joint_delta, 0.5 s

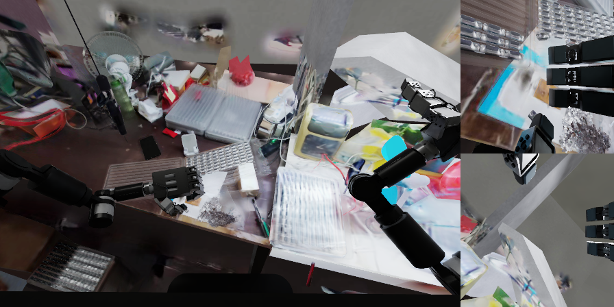R joints 115 -55 -112 -92 82 -90 -42, 526 -475 530, 97 20 -13, -21 98 -5, 114, tips -112 -40 144, -161 -173 131, -136 -195 131, -110 -214 123. L joints -131 -47 -143 -59 -62 -67 14, 481 168 26, 12 5 -99, 80 -59 7, 20, tips -112 71 126, -95 95 122, -70 112 122, -48 131 116. Torso joints 11. Base. Camera 42 1 806, 67 0 -74, 1 -100 0

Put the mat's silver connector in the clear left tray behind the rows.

Rt500500500i500500500m500500500r500501500 L500509503475495504520499t501499501i500499500m500500500r500500500 B500500500
